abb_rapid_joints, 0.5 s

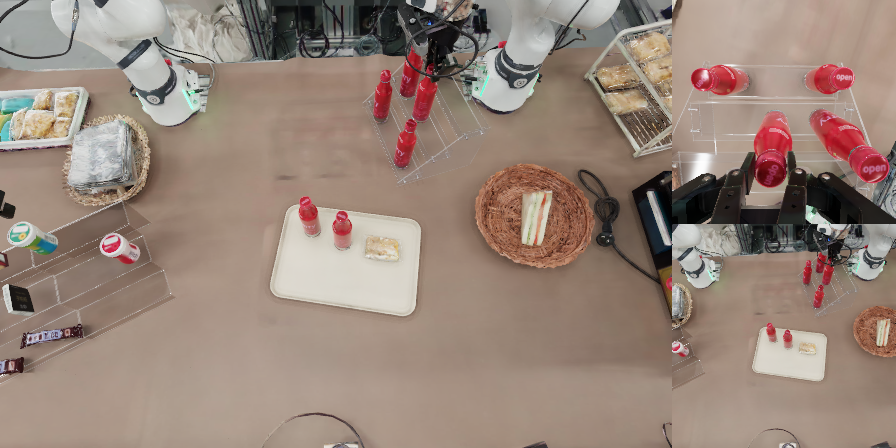R joints -33 -49 -31 -161 -26 113 28, 125 -276 251, 0 0 -100, -95 -30 0, 31. Camera 806 -494 950, -37 -3 -93, 0 100 -4
MoveAbsJ [-33.2,-49.3,-30.9,-161.0,-25.5,113.4,28.0], vmax, fine, tool0;
g_MoveTo 30.7;

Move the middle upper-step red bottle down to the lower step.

MoveAbsJ [-32.3,-51.6,-28.0,-155.1,-22.8,105.4,27.6], vmax, fine, tool0;
g_MoveTo 0.2;
